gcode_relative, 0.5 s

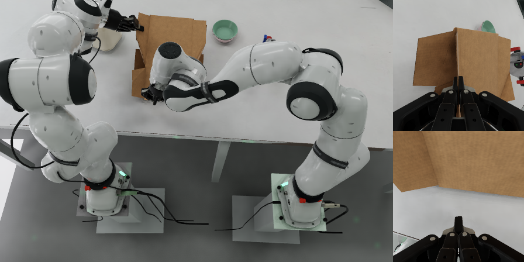R 278 214 71, 2 26 -97, 12 -96 -26, 0. L 564 296 172, 31 -69 -65, -18 -72 67, 4. Camera -313 19 1129, 41 2 -91, 6 -100 1

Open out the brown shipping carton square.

T1 G91 G1 X30.9 Y2.8 Z-26.4 A0.9 B-7.9 C-0.2 S0.4
T2 G91 G1 X-28.1 Y23.1 Z45.6 A-0.1 B-13.0 C4.1 S0.2
